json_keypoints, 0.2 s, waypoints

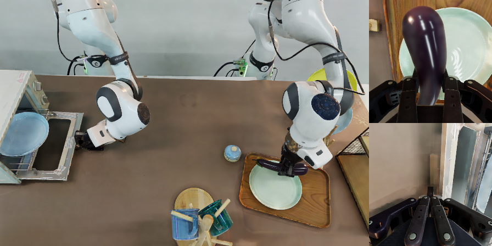R 528 -395 10, -1 -76 -65, 0 -65 76, 0. L 644 340 75, 0 4 -100, 97 -25 -1, 32. Camera 1045 -51 890, -59 6 -81, 2 100 6
{"right": {"points": [528.9, -303.2, 87.2, 527.9, -388.0, 1.8, 527.9, -401.3, 17.4]}, "left": {"points": [643.3, 334.8, 195.0, 669.0, 333.0, 74.9, 618.6, 346.1, 75.3]}}

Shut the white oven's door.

{"right": {"points": [528.8, -304.2, 88.4, 528.7, -389.7, 3.6, 528.7, -402.8, 19.2]}, "left": {"points": [681.3, 334.8, 174.7, 690.4, 332.5, 54.6, 671.1, 337.9, 54.7]}}
